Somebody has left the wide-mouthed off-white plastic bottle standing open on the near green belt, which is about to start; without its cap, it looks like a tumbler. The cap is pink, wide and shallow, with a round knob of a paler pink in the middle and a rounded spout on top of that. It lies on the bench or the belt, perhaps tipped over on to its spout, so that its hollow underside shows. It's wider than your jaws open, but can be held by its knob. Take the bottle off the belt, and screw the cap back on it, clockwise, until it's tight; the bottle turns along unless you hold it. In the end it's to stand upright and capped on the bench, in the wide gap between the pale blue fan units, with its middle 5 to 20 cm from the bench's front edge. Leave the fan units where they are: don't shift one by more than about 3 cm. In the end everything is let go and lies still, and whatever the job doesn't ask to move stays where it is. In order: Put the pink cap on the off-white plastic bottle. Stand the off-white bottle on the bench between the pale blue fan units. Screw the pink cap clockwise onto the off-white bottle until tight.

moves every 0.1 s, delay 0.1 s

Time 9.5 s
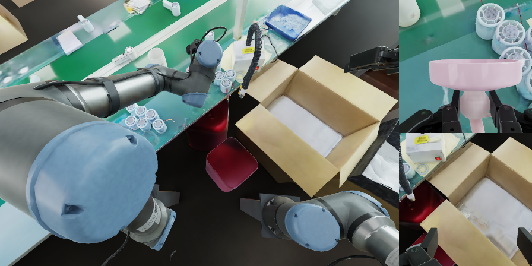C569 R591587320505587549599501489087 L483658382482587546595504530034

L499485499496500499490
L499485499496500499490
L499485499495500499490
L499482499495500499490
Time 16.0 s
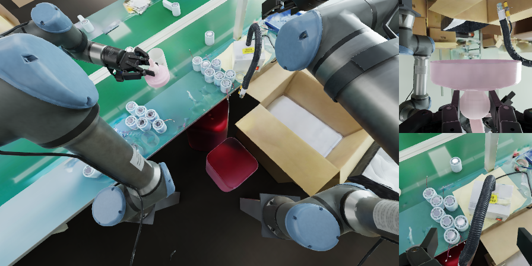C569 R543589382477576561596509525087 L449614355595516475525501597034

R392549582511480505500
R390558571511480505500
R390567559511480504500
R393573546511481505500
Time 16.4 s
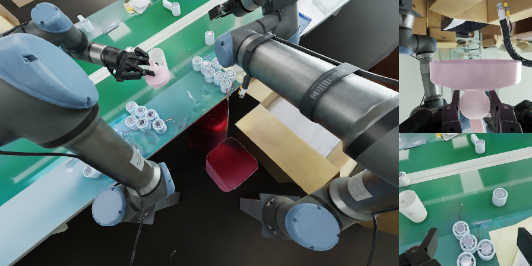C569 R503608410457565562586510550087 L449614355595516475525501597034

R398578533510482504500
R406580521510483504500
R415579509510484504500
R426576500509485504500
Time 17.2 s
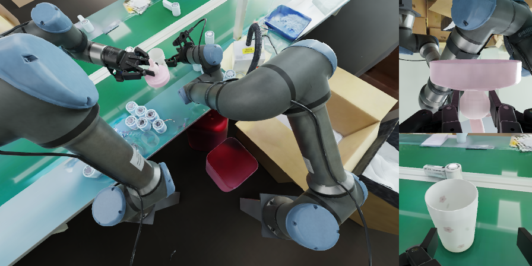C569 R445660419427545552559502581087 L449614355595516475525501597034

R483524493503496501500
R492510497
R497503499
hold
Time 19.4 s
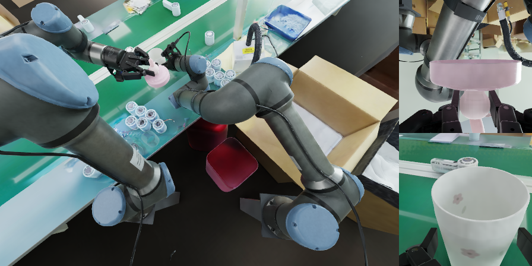C569 R427673423424542550555500583087 L449614355595516475525501597034

R496503502
R497503502
R497502502
R497502502
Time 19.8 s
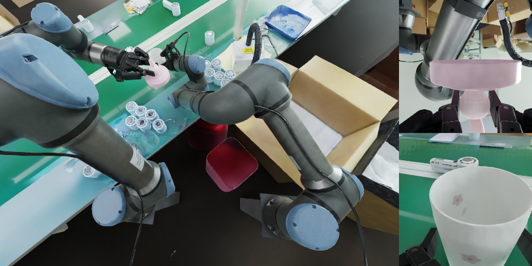C569 R425673424424542550555500583087 L449614355595516475525501597034

R497502502
R498502502
R498502502
R498502501
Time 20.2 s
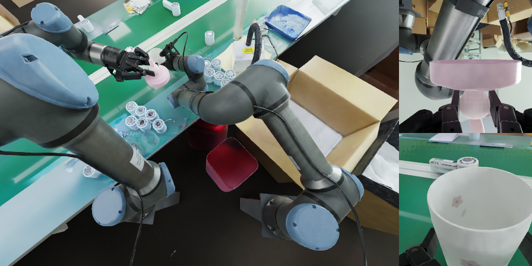C569 R424674424424542550555500583087 L449614355595516475525501597034

R498502501
R498502501
R498502502
R498502502
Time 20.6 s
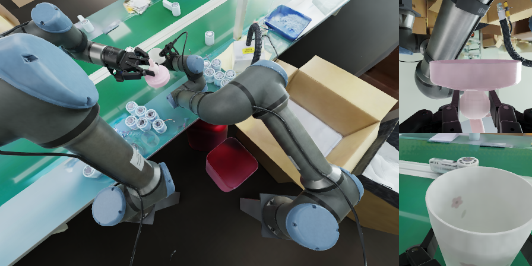C569 R424674425424542550555500583087 L449614355595516475525501597034

R498502502
R498502501
R498502501
R498502501
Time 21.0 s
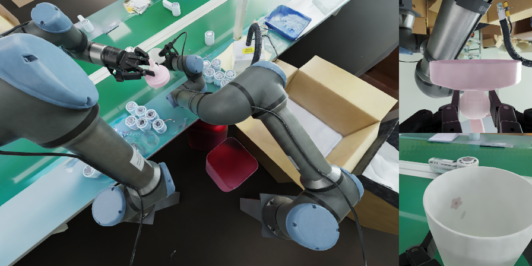C569 R423675425424542550555500583087 L449614355595516475525501597034

hold
hold
hold
hold
R500500500500500500460
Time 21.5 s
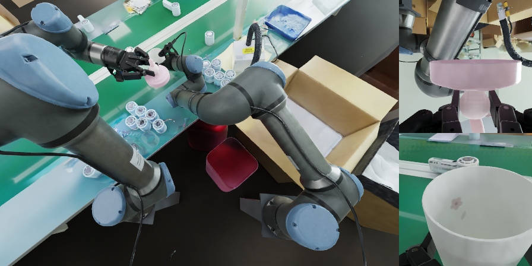C569 R423675426424542550555500583087 L449614355595516475525501597034

R500500500500500500460
R500500500500500500460
R500500500500500500460
R500500500500500500460
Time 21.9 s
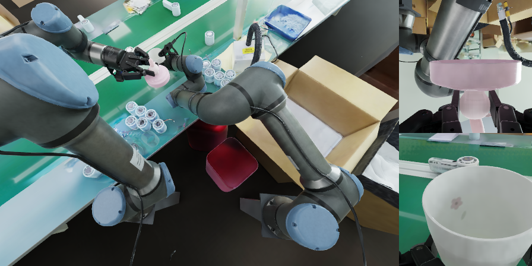C569 R423675426424542550555500583082 L449614355595516475525501597034

R500499500500500500460
R500493500
R500488500
R500482500
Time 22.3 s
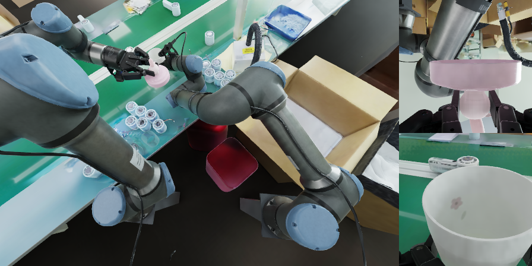C569 R423674426425542550555500583082 L449614355595516475525501597034

R500480500
R500479500
R500480500
R500482500
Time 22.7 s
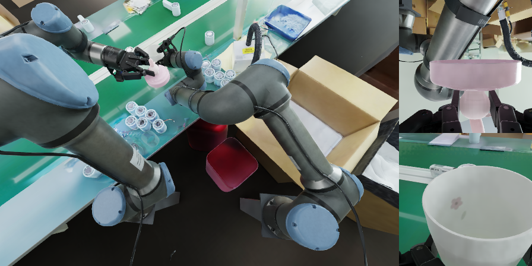C569 R422669426425543550555500583082 L449614355595516475525501597034

R500489500
R500494500
R500497500
R500497500
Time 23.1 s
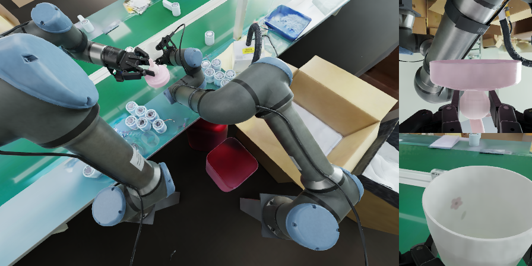C569 R422666426425542550555500583082 L449614355595516475525501597034

R500497500
R500497500
R500498500
hold
hold
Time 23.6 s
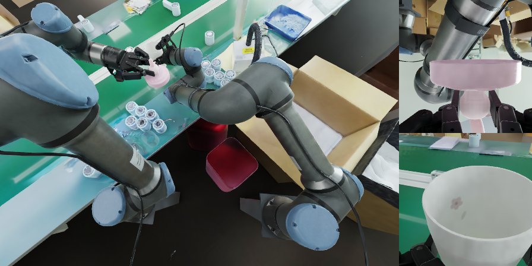C569 R422665426424542550555500583082 L449614355595516475525501597034

hold
R502501497
R505504491
R509506482500501500490
R514508473500502500490
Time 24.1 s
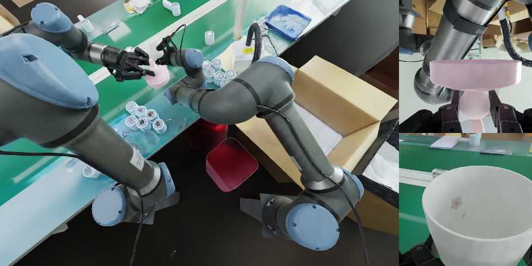C569 R424666424425542550555500583082 L449614355595516475525501597034

R520509464
R526510456500503500490
R531509449
R535507445500503500490
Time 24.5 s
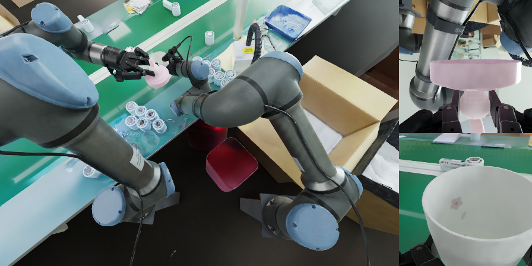C569 R432670410426542552558500582082 L449614355595516475525501597034

R539505443500502500490
R540503443500503500490
R541501445
R538499450500503500490
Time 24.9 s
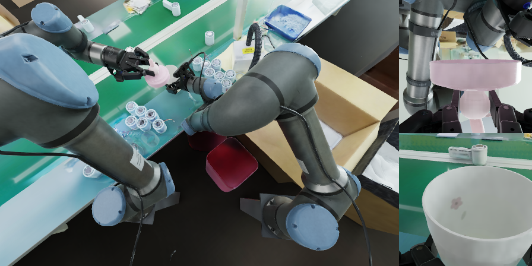C569 R447671389428543555560500580082 L449614355595516475525501597034

R534497458
R526497468
R517498480
R507500491
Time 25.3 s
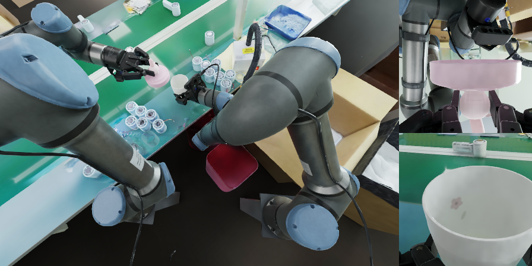C569 R459671375429543556562500578082 L449614355595516475525501597034

R501500498
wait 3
R500502501
R500504501
R500506500
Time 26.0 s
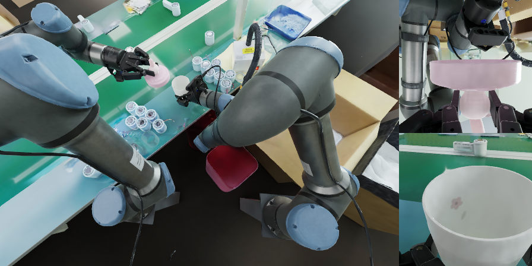C569 R459671374429542556562500578082 L449614355595516475525501597034

R500506500
R501505500
R500505500
R500505500
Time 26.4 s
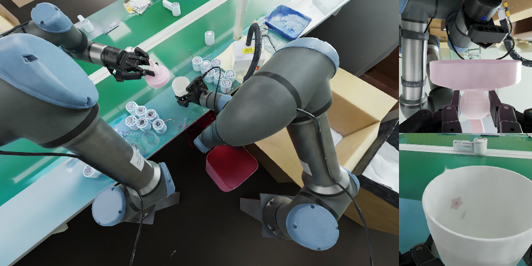C569 R459672374429542556562500578082 L449614355595516475525501597034

R500505500
R500504500
R500504500
R500505500
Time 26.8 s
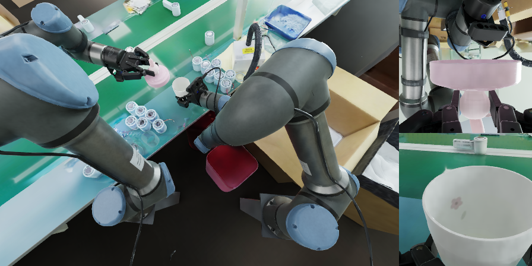C569 R459673373429542556562500578082 L449614355595516475525501597034

R500505500
R500505500
R500504500
R500504500
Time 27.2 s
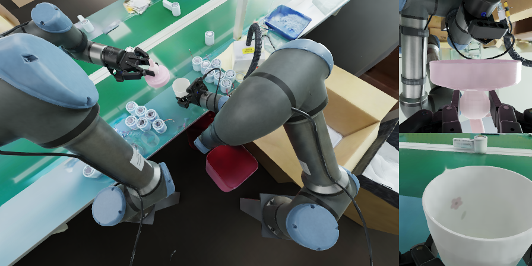C569 R459674373429542556562500578082 L449614355595516475525501597034

R500504500
R500504500
R500503500
R500502500
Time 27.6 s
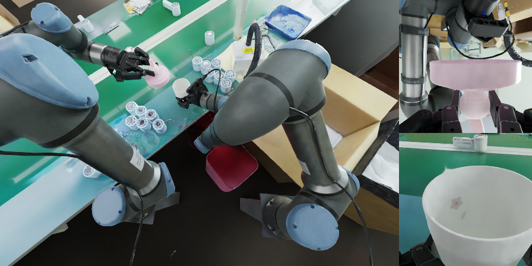C569 R459675373429542556562500578082 L449614355595516475525501597034

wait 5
L509516511
L531551532
L554583548
L554578540
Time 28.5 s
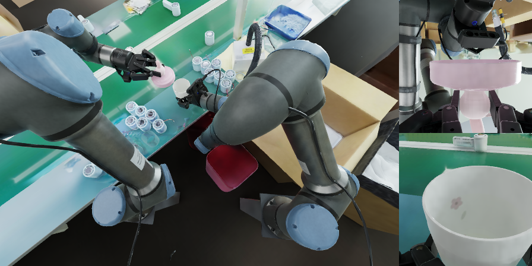C569 R459676373429542556562500578082 L455625362595516475525501597034

L531542520
L509511505
hold
hold
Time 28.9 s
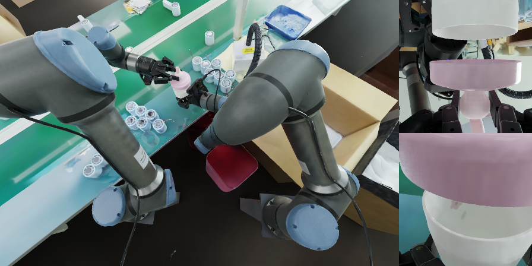C569 R459676373429542556562500578082 L466641370595516475526501597034

hold
L499503500
L499506500
L499509500
L499508500
L499507500
L499507499
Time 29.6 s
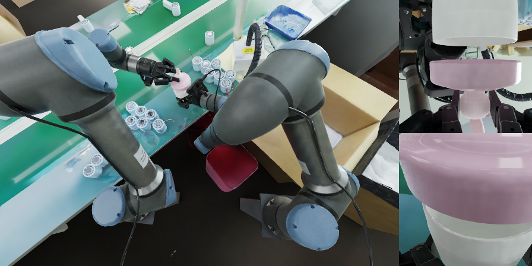C569 R459676373429542556562500578082 L465643370595516475525501597034

L499507499
L499506499
L499505500
L499505500
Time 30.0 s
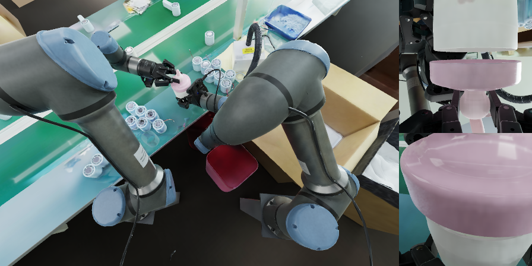C569 R459676373429542556562500578082 L465645370595516475525501597034

L499504500
L499504499
L500503499
L500504499
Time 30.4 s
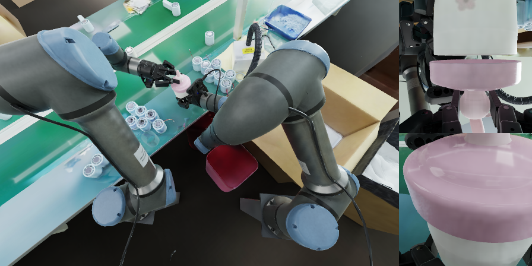C569 R459676373429542556562500578082 L465646370595516475525501597034

L500504500
L500504500
L500503500
L500503500
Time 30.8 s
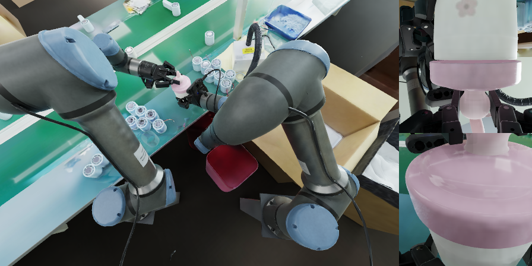C569 R459676373429542556562500578082 L465647370595516475525501597034

L500504499
L500504499
L500504499
L500504500
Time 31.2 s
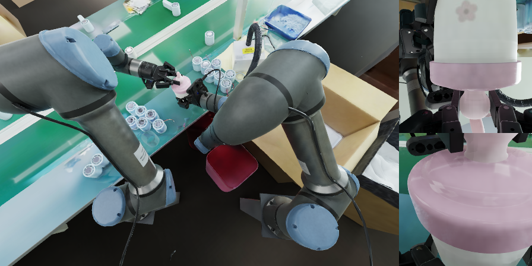C569 R459676373429542556562500578082 L465648370595516475525501597034

L500503500
hold
hold
hold
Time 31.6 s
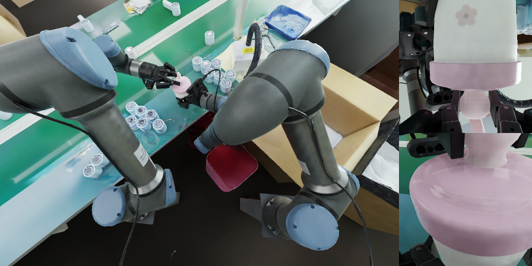C569 R459676373429542556562500578082 L465649370595516475525501597034

hold
L500501499501500500516
L500501499500500500516
L500501500502500507516
L499501500504500514511
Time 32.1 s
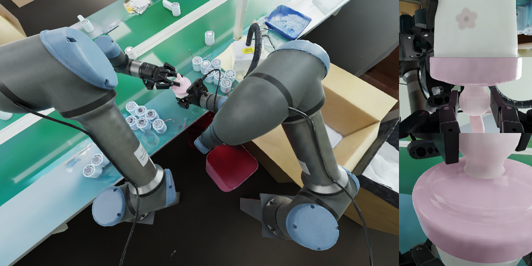C569 R459676373429543556562500578082 L465649370595517475525501597044

L499501500506500519500
L500501499506500519500
L500501500505500519500
L500500500505500519500
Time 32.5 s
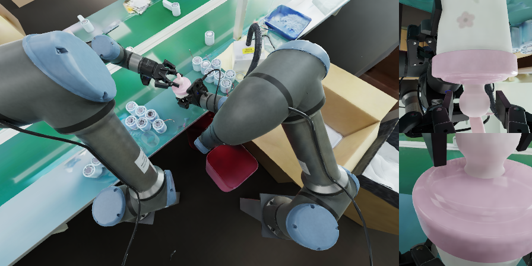C569 R459676373429543556562500578082 L465650370589539477525500597050

L499501500505500519500
L500501499506500519500
L499501499506500519500
L499500500506500519500
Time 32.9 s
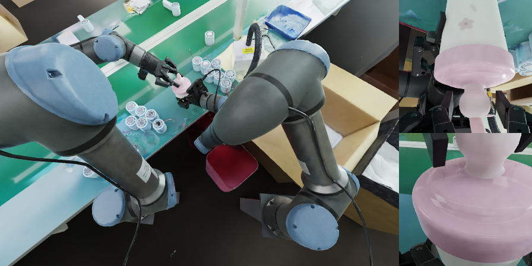C569 R459676373429543556562500578082 L464651370577561480525500597050

L499500500505500520500
L499501500505500520500
L499501500505500519500
L499501500506500519500
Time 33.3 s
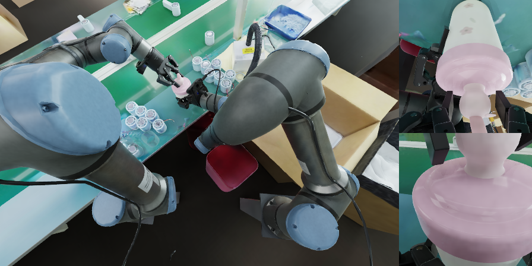C569 R459676373429543556562500578082 L464652370559579484526501597050

L499500500506500519500
L499500500506500519500
L499500500506500519500
L499500500506500519500
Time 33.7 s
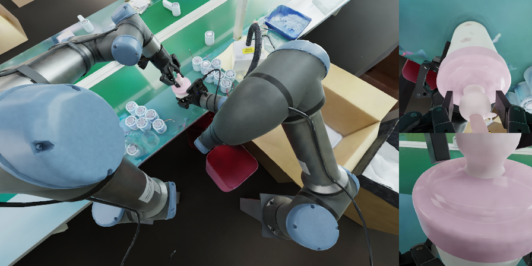C569 R459676373429543556562500578082 L463653370537592490526500597050

L499500500506500519500
L498500500505500519500
L499500500506500519500
L498499501506499519500
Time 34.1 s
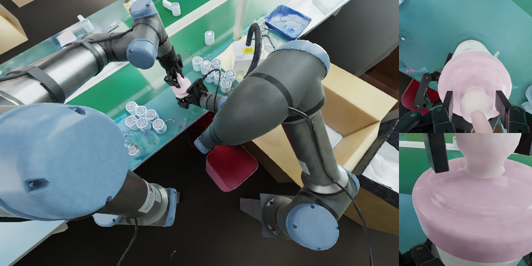C569 R459676373429543556562500578082 L463653370514599496526501597050

L499499501504499512500
L500499500501500505500
hold
hold
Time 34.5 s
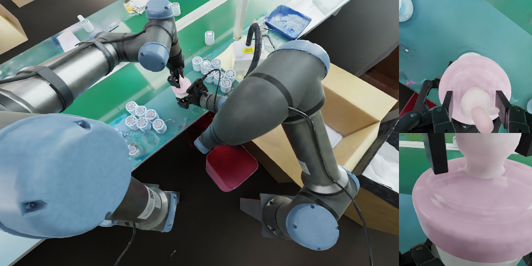C569 R459676373429543556562500578082 L462653370500600499525501597050

hold
hold
L500499501
L500499502
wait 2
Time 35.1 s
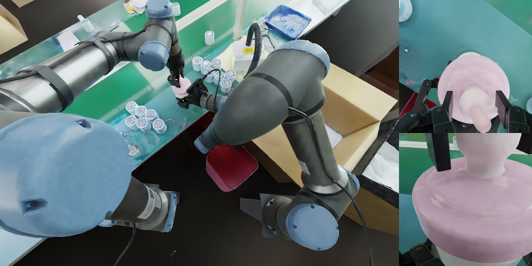C569 R459676373429543556562500578082 L463653370500600499526501597050

hold
hold
L500500500500500500460
L500500500500501500460
L500500500500501500460
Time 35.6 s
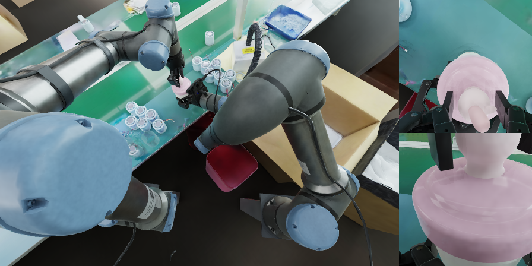C569 R459676373429543556562500578082 L463653370500600499526501597042

L499500500500501500464
L500500500500512500464
L500500500500523500464
L500500500500531500490
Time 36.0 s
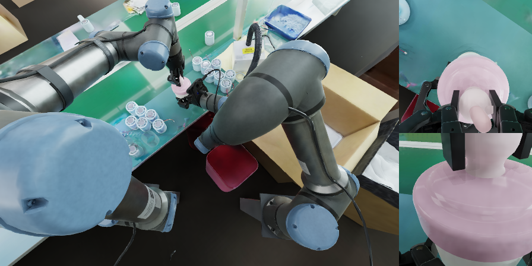C569 R459676373429543556562500578082 L463653370500600499534501594035

L500501500500530500490
L500501500500527500490
L500502500501524500490
L499502500501522500490
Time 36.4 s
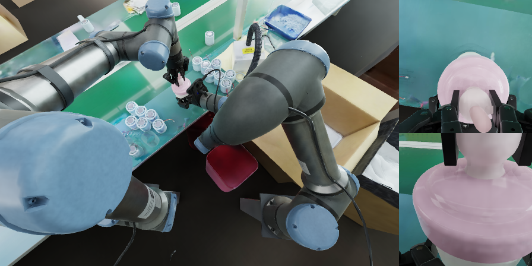C569 R459676373429543556562500578082 L463653371500600499566500575035

L499502500500522500490
L500501500500522500490
L500502500500522500490
L500502500500522500490
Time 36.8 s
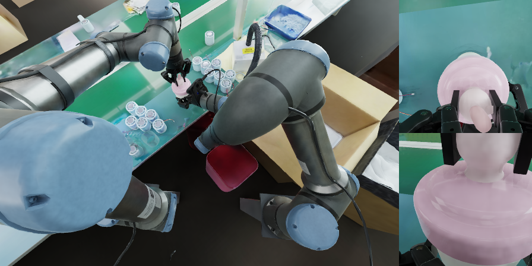C569 R459676373429543556562500578082 L462654371500600500584500553035

L499503500500522500490
L499502499500530500490
L500501500500538500490
L500501499500547500490
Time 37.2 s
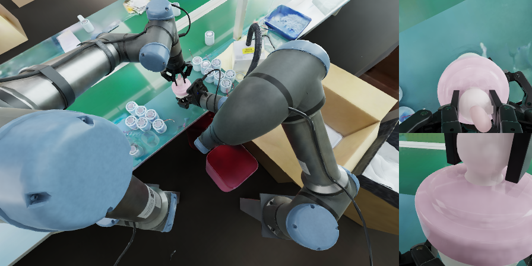C569 R459675373429542556562500578082 L462654371500600500598500522035

L500501500500551500490
L499500500500552500490
L499500500500550500490
L499500500500545501490
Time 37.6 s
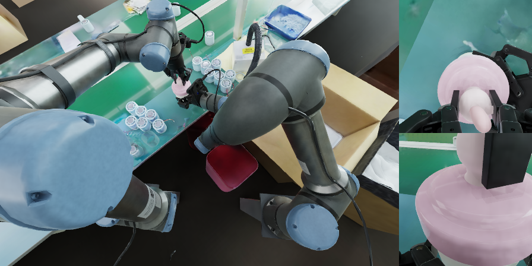C569 R459675373429542556562500578082 L463654371500600500591499459035

L500500500501540501490
L499500500501535500490
L499500500500532500490
L499500499500529500490
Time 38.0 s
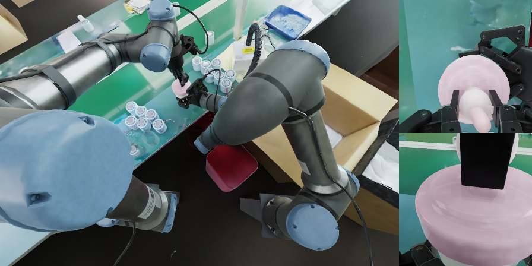C569 R459675374429542556562500578082 L463654371500600500560500420035

L499500499500527501490
L499500500500527500490
L499500500500527500490
L499500500500527500490
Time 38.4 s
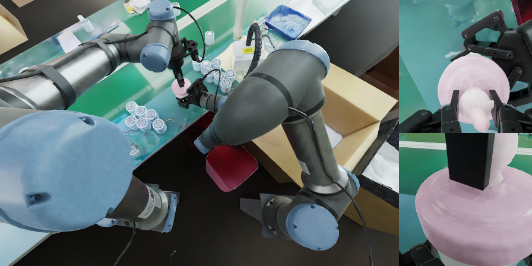C569 R459675374429542556562500578082 L463655371500600500528500404035

L499500500500527500490
L499500500500527500490
L499500500500527500490
L499500500501525500490
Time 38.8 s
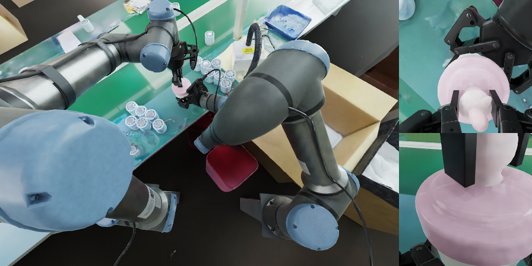C569 R459675374429542556562500578082 L463655371501600500493500400036

L499499500501523500490
L499499500501514500490
L499499500500505501490
hold
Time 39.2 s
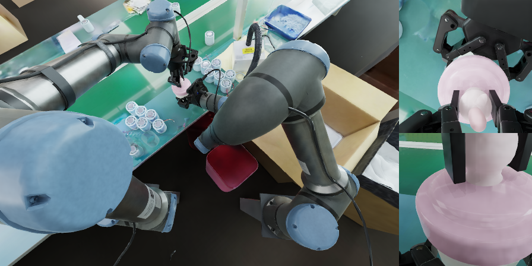C569 R459675374429542556562500578082 L463655371501600500469500405035

hold
hold
hold
R501500500500501500514 L499499500500500500526
